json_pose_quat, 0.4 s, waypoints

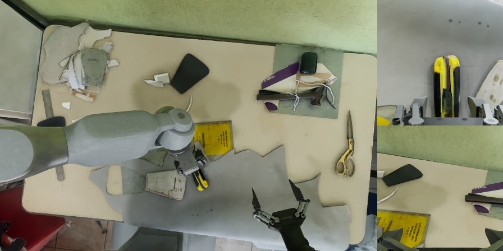R 302 -323 197, 78 26 -57, 30 -95 -2, 102. L 296 -123 32, -43 -26 -86, -50 87 0, 53. Camera 406 -91 914, 5 1 -100, 9 -100 0
{"right": {"position": [0.302, -0.323, 0.197], "rotation": [0.080, -0.875, -0.131, -0.459], "gripper": 0.102}, "left": {"position": [0.296, -0.123, 0.032], "rotation": [0.251, 0.250, -0.932, 0.069], "gripper": 0.053}}

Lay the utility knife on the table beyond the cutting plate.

{"left": {"position": [0.297, -0.122, 0.021], "rotation": [0.251, 0.251, -0.932, 0.069]}}
